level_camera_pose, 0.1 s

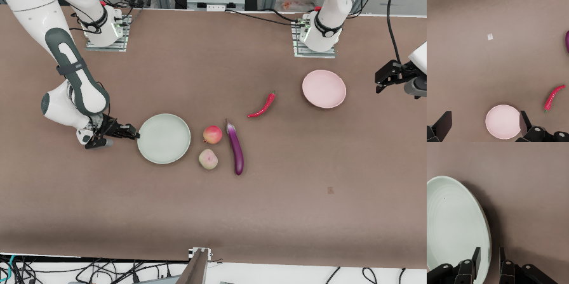R -325 1007 361, 55 83 -2, -83 55 3, 28. L 469 577 324, 6 100 -2, -97 6 22, 89. Camera 1051, 0 95 32, 100 0 0
R419752340555583498417555503028 L617644331506600498403506522089

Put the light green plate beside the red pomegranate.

R421754340555584498416555503028
